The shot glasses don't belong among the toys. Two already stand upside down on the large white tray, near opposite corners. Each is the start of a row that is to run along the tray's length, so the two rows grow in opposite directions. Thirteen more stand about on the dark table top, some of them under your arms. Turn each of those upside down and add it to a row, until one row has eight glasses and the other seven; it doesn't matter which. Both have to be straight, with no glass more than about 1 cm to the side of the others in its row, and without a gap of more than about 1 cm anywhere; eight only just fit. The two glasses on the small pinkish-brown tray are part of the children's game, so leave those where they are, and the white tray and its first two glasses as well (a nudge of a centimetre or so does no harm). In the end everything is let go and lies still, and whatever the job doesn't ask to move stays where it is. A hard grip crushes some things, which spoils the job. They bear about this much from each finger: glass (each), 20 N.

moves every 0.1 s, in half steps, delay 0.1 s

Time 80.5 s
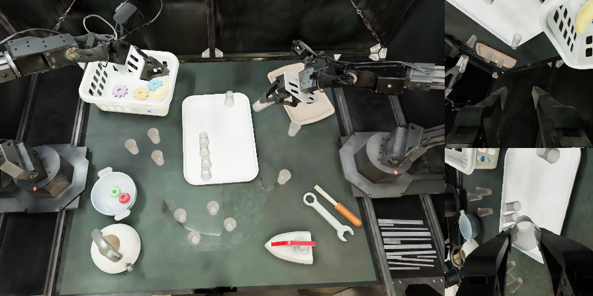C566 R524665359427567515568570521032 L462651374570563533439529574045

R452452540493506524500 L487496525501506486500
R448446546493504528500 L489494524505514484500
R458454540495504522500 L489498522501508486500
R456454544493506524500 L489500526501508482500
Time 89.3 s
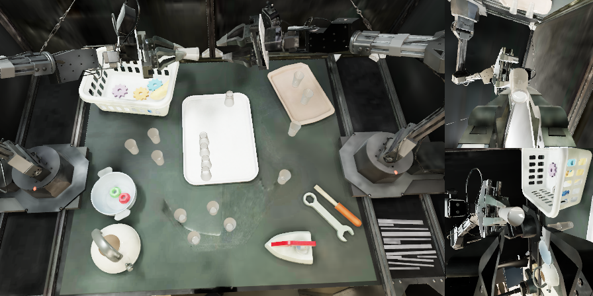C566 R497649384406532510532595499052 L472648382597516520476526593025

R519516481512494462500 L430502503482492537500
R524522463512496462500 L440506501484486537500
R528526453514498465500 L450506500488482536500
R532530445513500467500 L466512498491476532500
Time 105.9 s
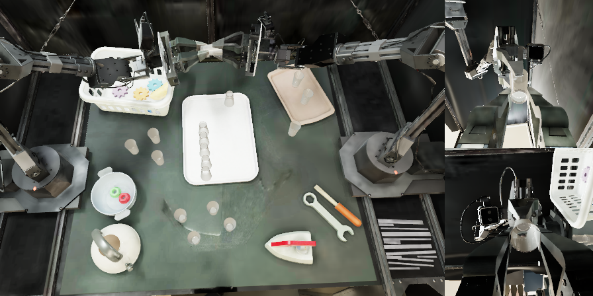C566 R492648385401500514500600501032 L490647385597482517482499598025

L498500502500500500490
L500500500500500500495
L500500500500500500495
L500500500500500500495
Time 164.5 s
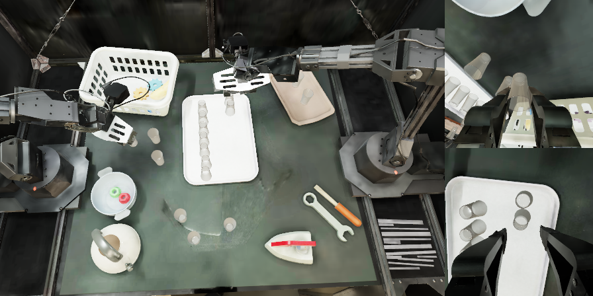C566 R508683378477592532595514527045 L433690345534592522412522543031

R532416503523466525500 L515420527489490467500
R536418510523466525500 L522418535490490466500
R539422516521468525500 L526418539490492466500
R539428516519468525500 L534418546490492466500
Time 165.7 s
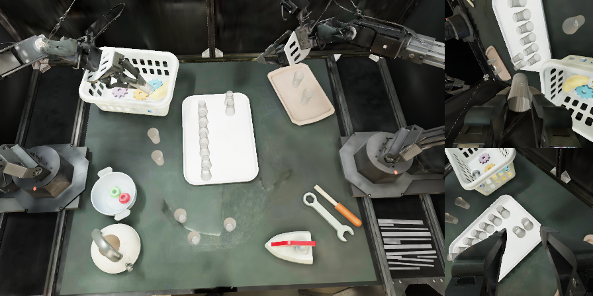C566 R524650382426561528552526581045 L451655365575565513434571525031

R504488508501486518500 L550466542495494478500
R500494508501486520500 L556472543495494476500
R496498504503482524500 L566474547495494472500
R496500504499486520500 L552478538495496478500
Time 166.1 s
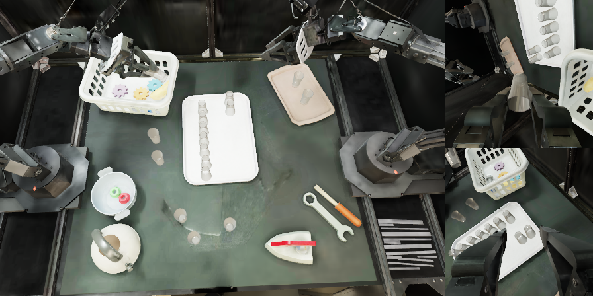C566 R525648383416550521538524589045 L460651372583554513445581520031

R486500507499486524500 L556484539493494476500
R474506503505482528500 L566486541493494472500
R480506503501488522500 L551490530495496478500
R468504503501494526500 L551488524495496476500
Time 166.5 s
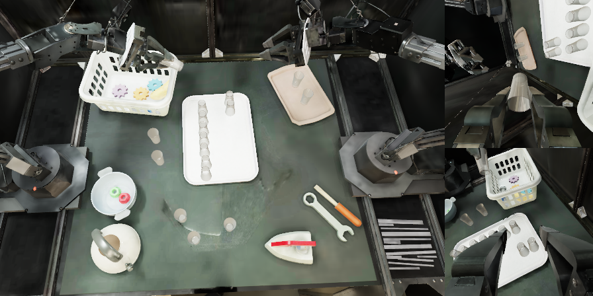C566 R523647384409538515525523594045 L469650379589543515455588515031

R452504502507492532500 L561484525493496472500
R434502499510496538500 L567488525491494468500
R422502495512498541500 L565486523490494466500
R418502490512502539500 L557486519490494464500
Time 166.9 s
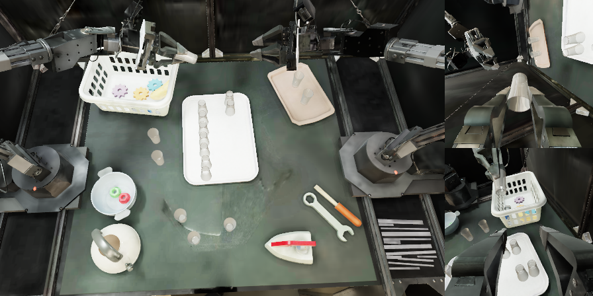C566 R514647385403517515518515597045 L478650383594528517470595509031

R426502493512504537500 L547486514490494464500
R450504494505502526500 L532486507493498474500
R458502496509498526500 L524488501493498474500
R458498498517496529500 L522490499493496474500
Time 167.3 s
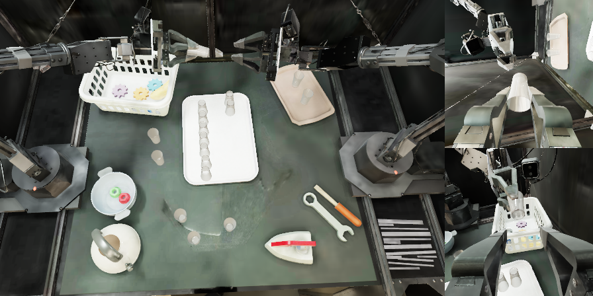C566 R504648384401499517516508598045 L484648387597513519486599504031

R464496494513496523500 L518492495495498478500
R466492496507496516500 L518496491495500486500
R468492497503494512500 L518494491498500490500
R468492499504494510500 L518494491500500492500
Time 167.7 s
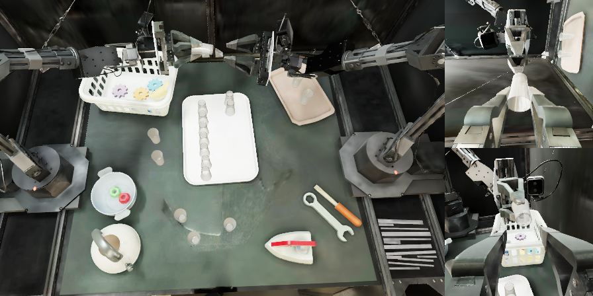C566 R499649384402489514514502599045 L486648387598504521496600500031

R472492499504496508500 L519492489500502494500
R472490497504496508500 L518492491500502494500
R474490497504494508500 L518490493502502494500
R472492495504494508500 L520486493502502492500
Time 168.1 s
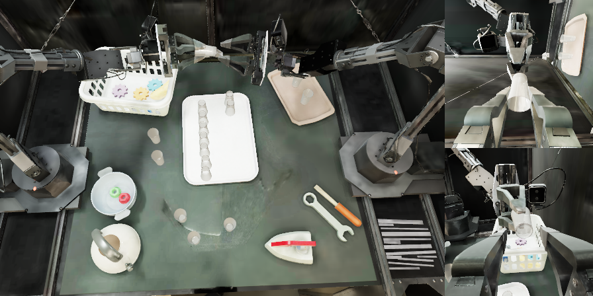C566 R496648385402486512512500599045 L489649386598503522497600498031

R476492497504496506500 L516486495504500492500
R482494493500496504500 L512486493504502494500
R488492493 L510484494504502496500
R490494494 L508484494504502496500
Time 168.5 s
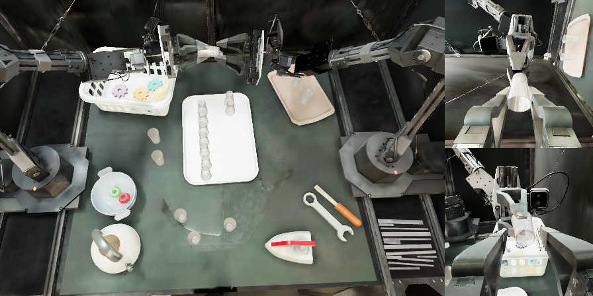C566 R494648385402485511511499599045 L490649386598502522499600498031

R490492494 L506486494
R490492494 L506486494
R492494496 L506488494
R496496498 L504492496
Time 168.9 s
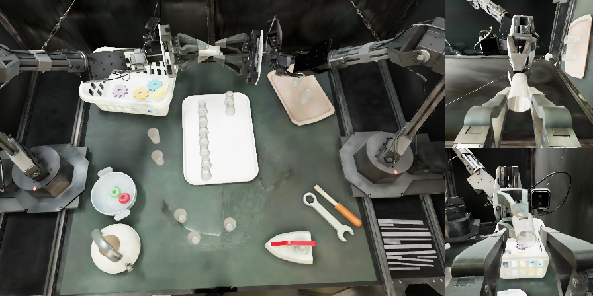C566 R493648384402484510510499599045 L491648386598501521499600500031

L502494498
hold
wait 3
R500500500502500500495
R500500500500500500495
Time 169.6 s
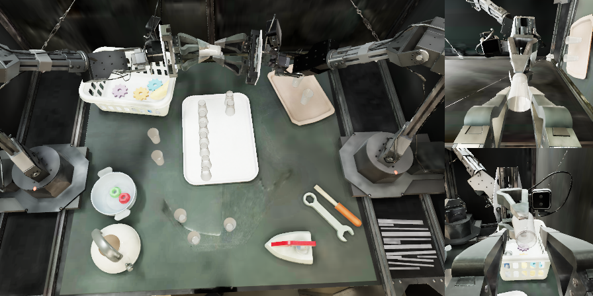C566 R493647384402483510510499599044 L491648385598500521500600500031

R500500500500500500490
R500500500500500500490
R500500500500500500490
R500500500500500500490
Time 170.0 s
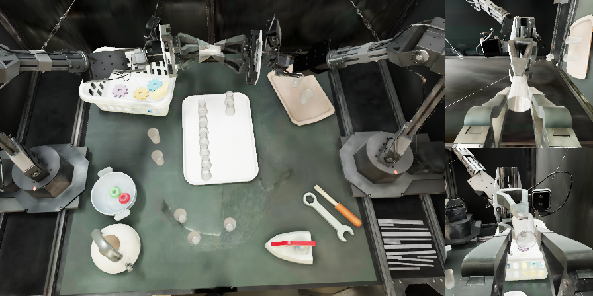C566 R493647384402483510510499599030 L491648385598500521500600500031

R500500500500500500490
R500500500500500500490
R500500500502500500490
R498500498500500500495
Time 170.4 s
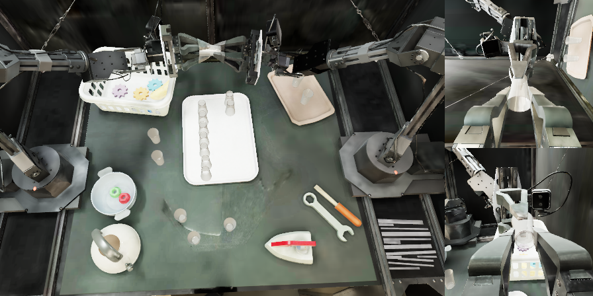C566 R493647384402483510510499599025 L491648385598500521500600500031

R500502500500500500495
R500502500500500500495
R500500500500500500505
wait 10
L498500500500500500521
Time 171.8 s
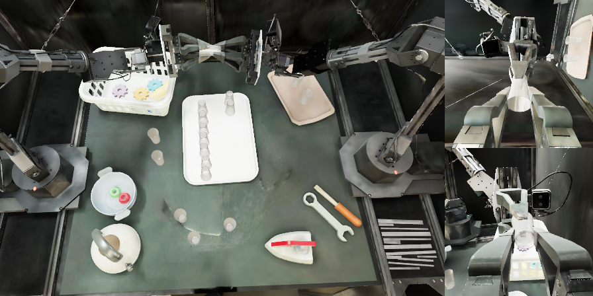C566 R493647384402483510510499599025 L491648385598500521500600500031

L498500500500500500521
R524502497496504496500 L480500501504502504513
R550502494490508490500 L464502502508504510500
R558504499481510479500 L460504504511508519500
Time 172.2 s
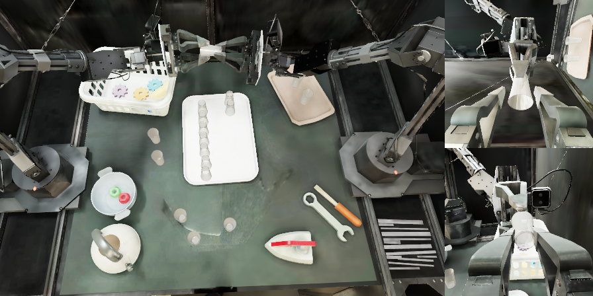C566 R496647383402485511511501599025 L489646385598501519498600503052

R556506504473510471500 L466512502515510527500
R562510511472506465500 L472514491521512531500
R567514513472502463500 L475506485523514533500
R577516513476502459500 L469504475523514533500
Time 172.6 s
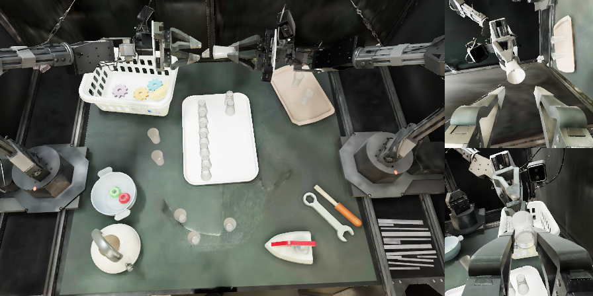C566 R505646382401505513514517598025 L484648383598516512482597515052

R581518514478500457500 L465504466525512531500
R578516511482506457500 L462504456525512531500
R573514515486510457500 L458510446523512533500
R559512513490516462500 L457518432521512533500
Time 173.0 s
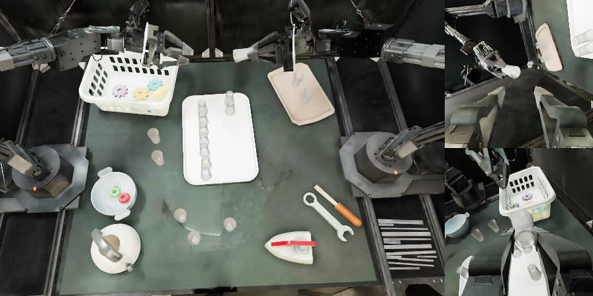C566 R517648382406531511521529594025 L478646376594532508467589531052

R548514512492520464500 L459518424519514531500
R531510513495518474500 L471520441513510525500
R518512507497516478500 L473522441513508523500
R512518503495520480500 L471526435513508525500
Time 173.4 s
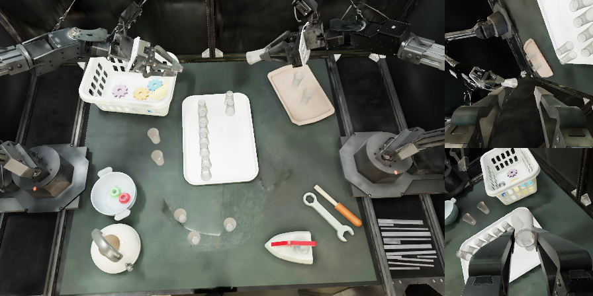C566 R524651382414548518536531588025 L472646364589544506457580543052

R510518500497520480500 L473524433513508523500
R504518502497520482500 L475528431513508523500
R502520502497520482500 L475532429513508525500
R500518502499518484500 L477536431513508523500
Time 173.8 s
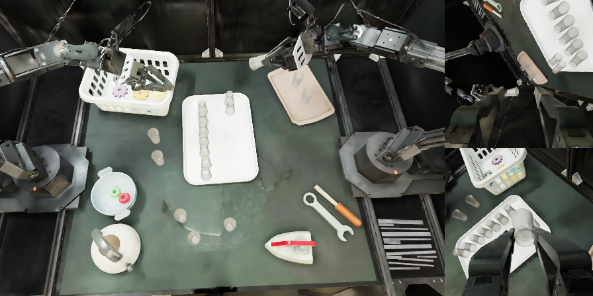C566 R525655381423559524550532580025 L467648351583555505451571551052

R496516500501518486500 L479540431515508523500
R492520500499518486500 L481542431515508523500
R490518500501516486500 L485540435515508521500
R488522499499516486500 L487542437515510521500
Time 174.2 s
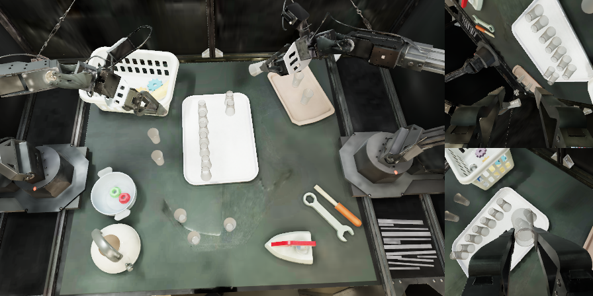C566 R525658379432566530562531572025 L463651338577564506446560558052

R486524495499518484500 L487548435515508523500
R486524495499516486500 L491546442515508521500
R482524493499516484500 L493548438517510521500
R478528493495520484500 L493552438517510523500
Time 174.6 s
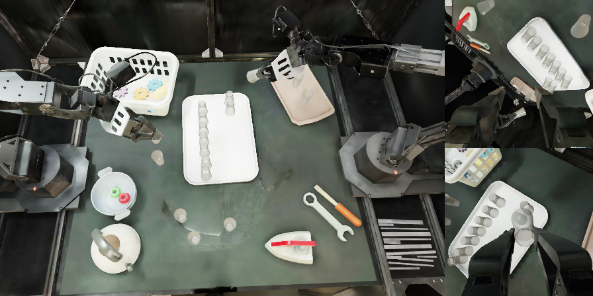C566 R523663376442574534573528562025 L461656326571570508442550564052

R476528491495520484500 L493556436517510523500
R472530491495520484500 L497556434517510523500
R470532489493520484500 L499556434519510525500
R472530489491520484500 L501552436519510523500
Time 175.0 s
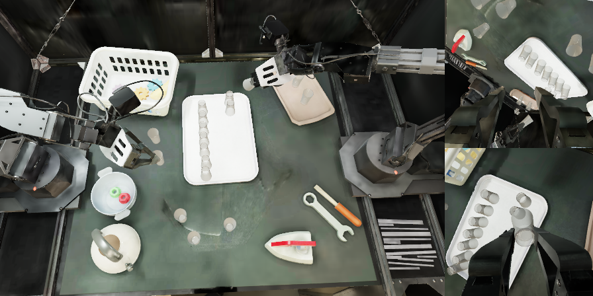C566 R519669373455582536584524549025 L459663314562578511441537571052

R470530489491520484500 L505550436519510523500
R468534489489522483500 L507552434519510523500
R468530489489520485500 L509548438517510521500
R466534489487522483500 L511552440519510523500
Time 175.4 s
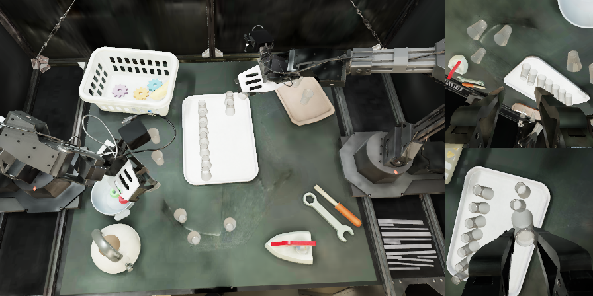C566 R515674370469588535592518536025 L459670302552584515442522578052

R463540486485524483500 L513556441521510525500
R470534489487518485500 L512546452517508521500
R474530493487516487500 L512552456515506515500
R476528495487516487500 L514556459511504513500
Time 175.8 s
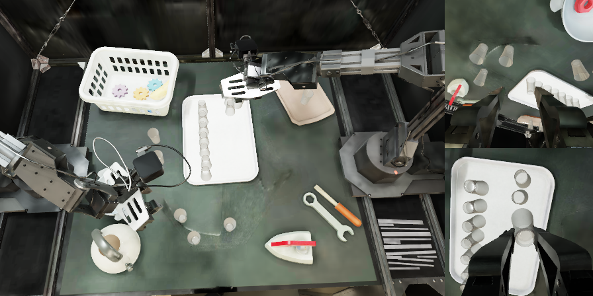C566 R510681368482594529597511523025 L460677294543588520445508583052

R478526497489516487500 L510558458510504510500
R484520499490512492500 L509544468508502508500
R488518501492510494500 L509542480506502504500
R490516504494508494500 L509540488
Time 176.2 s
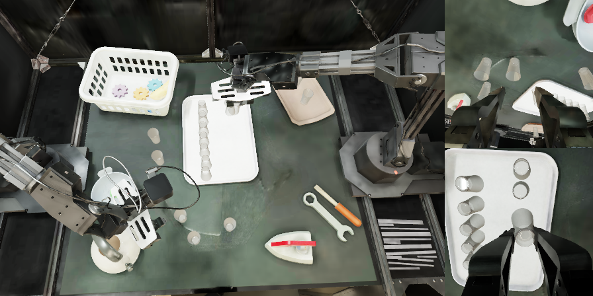C566 R508685366491597523599505515025 L461684288538590522446502584052

R492514508496508496500 L507538488
R494512508496508496500 L502536492
R496510508496508498500 L500534494
R496508510498506498500 L498534496
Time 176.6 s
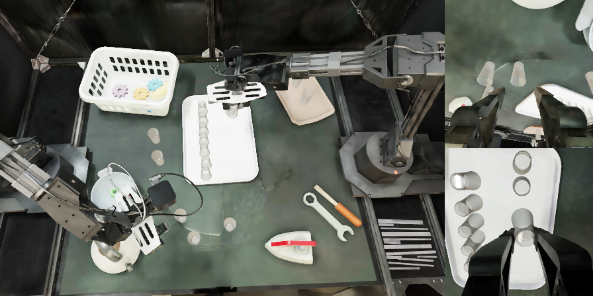C566 R507688365496598519599502512025 L463687286540589522447503584052

R495508512498506498500 L498534500
R495506512498506498500 L498534498
R497506514498506498500 L496532500
R497502516 L494528502
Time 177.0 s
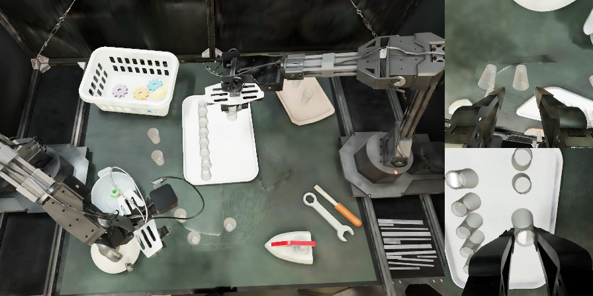C566 R506690364498598517599500511025 L463690285540589522447503584052

R497498516 L494522504
R499498516 L494520506
R499498516 L494520506
R499498512 L494518504
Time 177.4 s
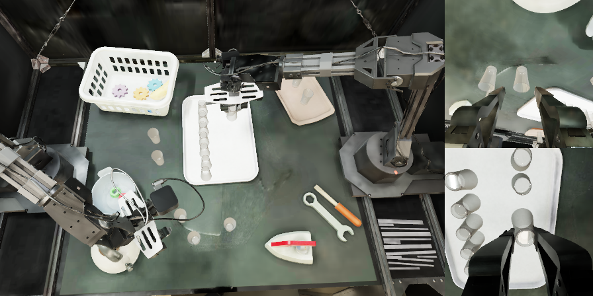C566 R506690365499599517600500509025 L463690284540589522447503585052

R498498508 L494518504
L496514504
L498506502
L498506502
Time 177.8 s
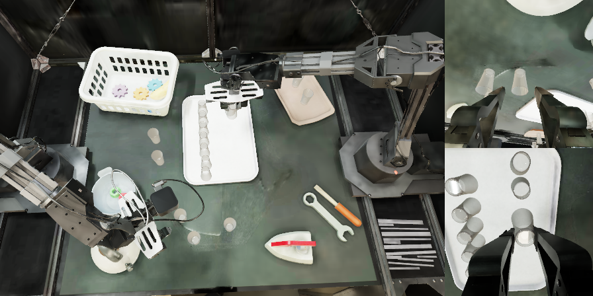C566 R506690366498598517600500509025 L462692285539589523447501585052

hold
hold
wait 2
R502528498 L506506504
R502556496 L514514509
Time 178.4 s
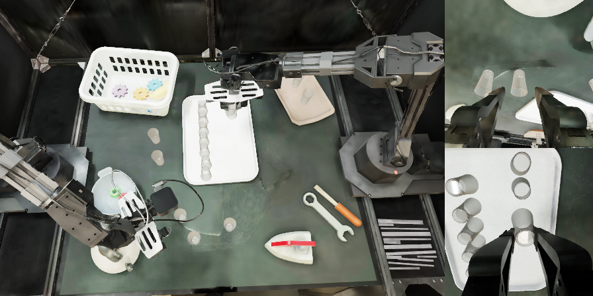C566 R505690366498598518600501509025 L462693285539589523447501585052

R506566494 L519520513
R508560496 L523522519
R508542496 L527524521
R510530494 L527528521
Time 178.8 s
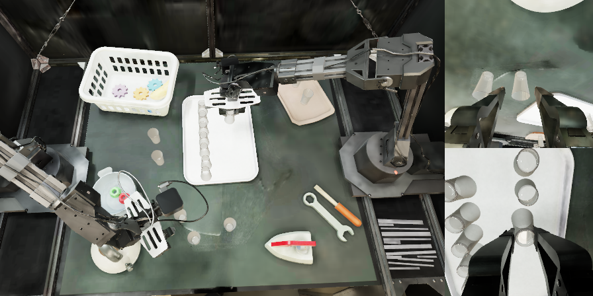C566 R505699366497598518600502509025 L465697286539589523447501585052

R512520497 L521518515
R510514496 L519512513
R510510498 L519512513
R510510498 L521510513
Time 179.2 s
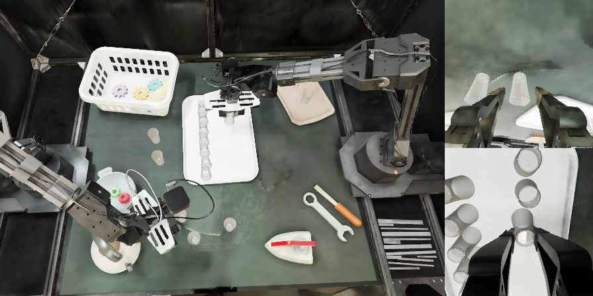C566 R505700366497598518600502509025 L468701288538589524447500585052

R510510500 L520506511
R510508500 L520504509
R510510500 L520502509
R510510502 L520504509
